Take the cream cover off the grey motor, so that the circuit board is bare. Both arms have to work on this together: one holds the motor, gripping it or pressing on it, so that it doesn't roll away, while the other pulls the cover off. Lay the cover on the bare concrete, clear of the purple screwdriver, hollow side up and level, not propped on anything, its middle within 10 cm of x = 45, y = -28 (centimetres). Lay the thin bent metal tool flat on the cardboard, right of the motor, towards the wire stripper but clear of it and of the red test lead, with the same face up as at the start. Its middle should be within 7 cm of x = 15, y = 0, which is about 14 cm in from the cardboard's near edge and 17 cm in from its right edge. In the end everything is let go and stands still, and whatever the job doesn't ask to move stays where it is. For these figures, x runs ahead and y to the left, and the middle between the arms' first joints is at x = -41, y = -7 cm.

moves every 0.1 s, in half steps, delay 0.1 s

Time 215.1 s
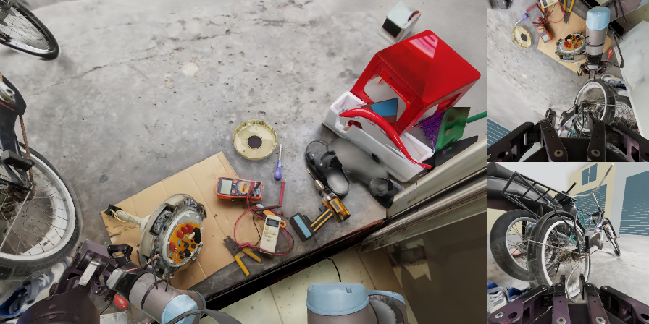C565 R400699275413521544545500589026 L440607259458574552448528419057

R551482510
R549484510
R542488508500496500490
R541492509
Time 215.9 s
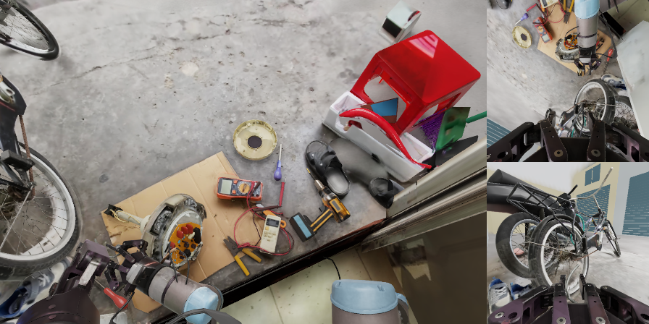C565 R411696277411522541542499591026 L440607259458574552448528419057

R549500510501494496490
R549500510
R543500510
R543502510501496498490
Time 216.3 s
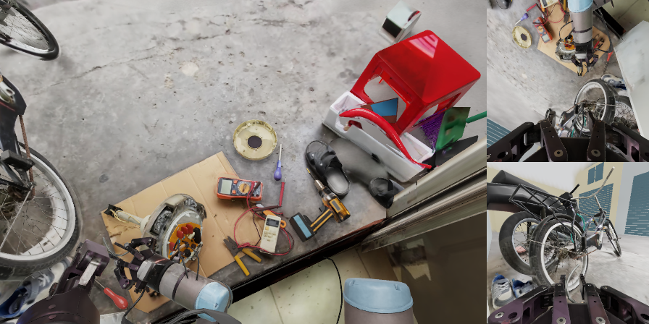C565 R416696278411523539539498592026 L440607259458574552448528419057

R543504510
R545506511499496496490
R547508511499496496490
R549508512500496494490
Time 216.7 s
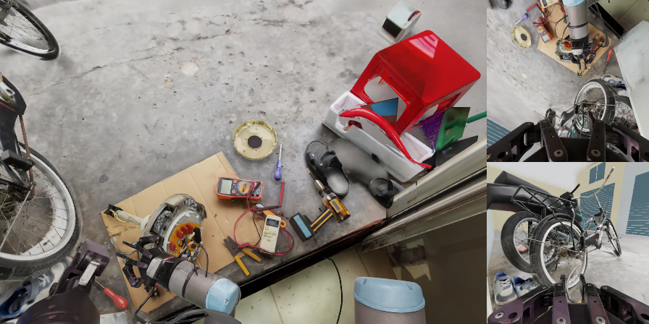C565 R422696279410524537538498593026 L440607259458574552448528419057

R549510512500496494490
R549510512500496494490
R543510510
R541512509
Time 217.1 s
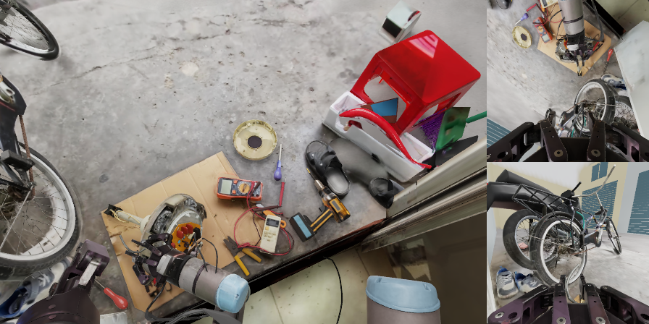C565 R427697280410525536536497593026 L440607259458574552448528419057

R543512510499498496490
R545514511500498494490
R547514511500498494490
R547514511500498494490
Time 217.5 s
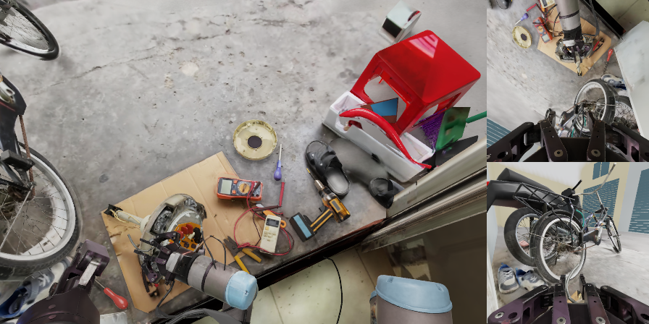C565 R432698281410527535535497593026 L440607259458574552448528419057

R547516511500498494490
R549516512500498494490
R541514509500498494490
R541514509500498494490
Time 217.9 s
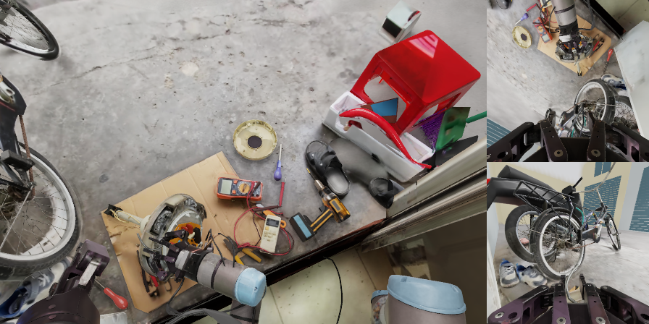C565 R438700282411529534534496594026 L440607259458574552448528419057

R541516509500498494490
R543518510500498494490
R544520512500498494490
R546520513498498493490
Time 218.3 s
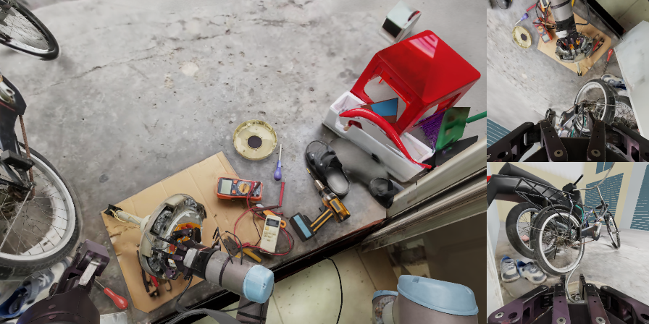C565 R443701283411531533533495594026 L440607259458574552448528419057

R546520513498500493490
R547520511498500493490
R541518509500500494490
R541518509500500494490
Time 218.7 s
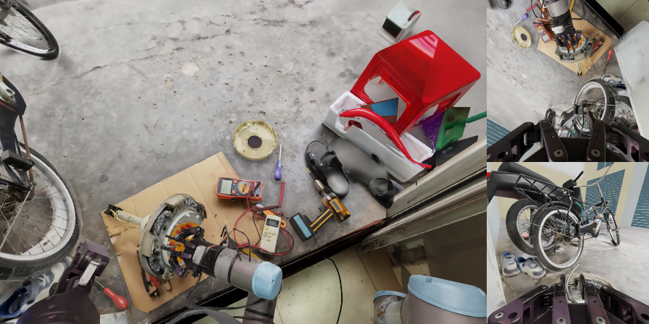C565 R449703284412534533533495594026 L440607259458574552448528419057

R541520509500500494490
R543520510498498493490
R543522510498498493490
R545524511498498491490
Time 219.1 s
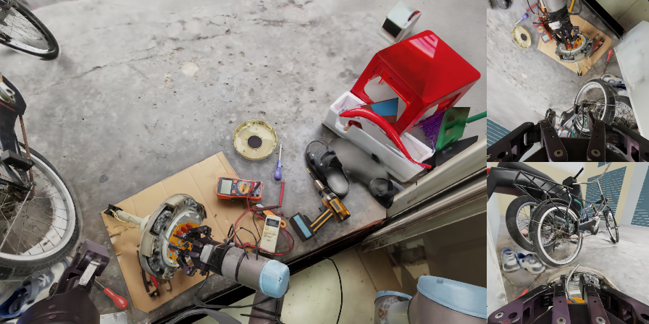C565 R453705285412536532532494594026 L440607259458574552448528419057

R545524511498500491490
R544524512498500491490
R539520511500500494490
R539522511498500493490
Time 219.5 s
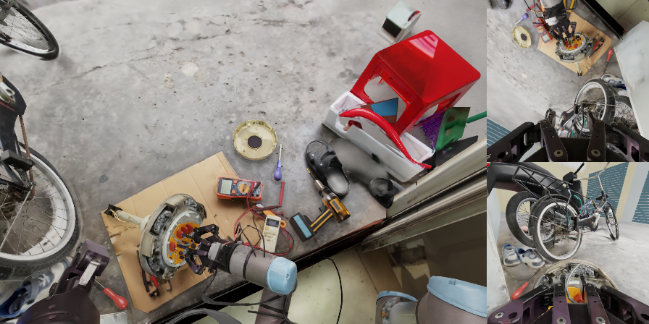C565 R458708286414539532532494595026 L440607259458574552448528419057

R539524511498500493490
R540526511498500493490
R542526512498500493490
R542526512498500493490
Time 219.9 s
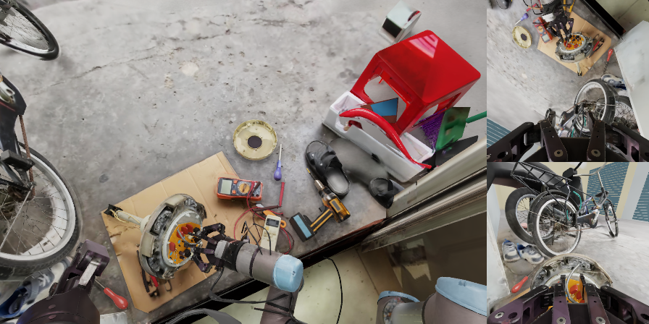C565 R463710287415541531532493595026 L440607259458574552448528419057

R544528512498500493490
R544528512498500493490
R539524511498500493490
R537526510498500493490
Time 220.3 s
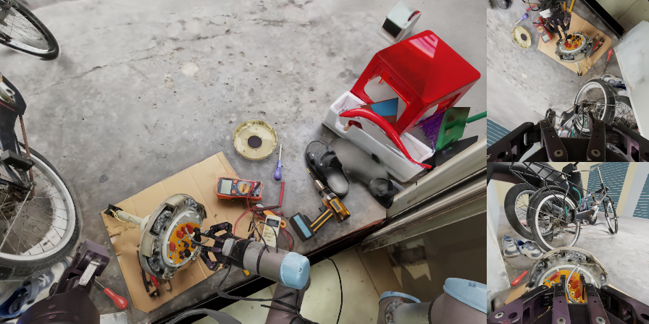C565 R468713288416544531531493595026 L440607259458574552448528419057

R537526510498500493490
R538528513498502493490
R538530513498502493490
R539532515498502493490
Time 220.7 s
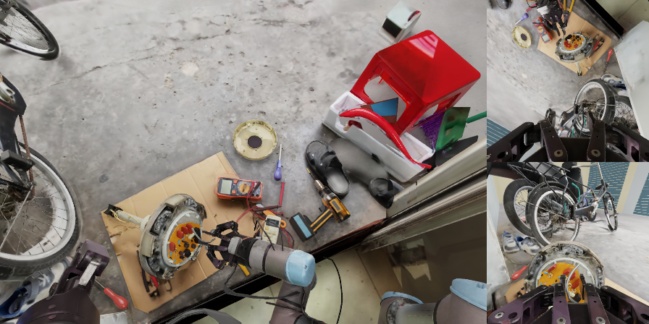C565 R472716289417546531532493595026 L440607259458574552448528419057

R539532515498502493490
R539532515498500493490
R534528512498500493490
R534528514498500493490
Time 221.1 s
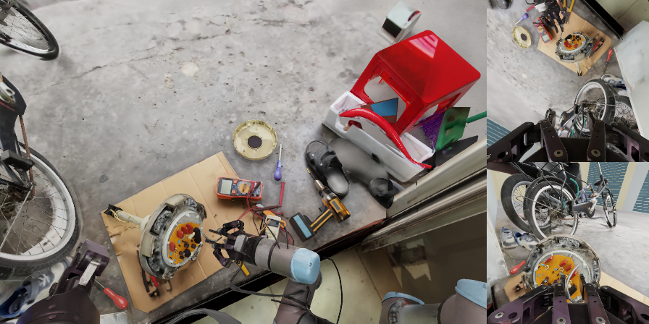C565 R476719291418548531532493595026 L440607259458574552448528419057

R533530516498502493490
R532532517496502493490
R534534520496502493490
R534536520496502493490
